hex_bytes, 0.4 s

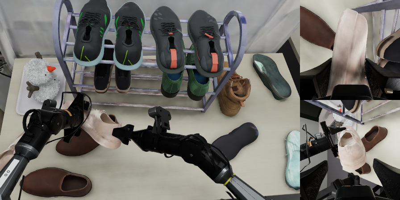R -4 739 238, -75 57 32, 62 78 6, 99. L -158 822 331, 26 86 43, 28 -49 82, 65. Camera 1046, 8 90 44, 100 -9 0

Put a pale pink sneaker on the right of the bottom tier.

8078048057FF8038010007E085179879D776717C3B
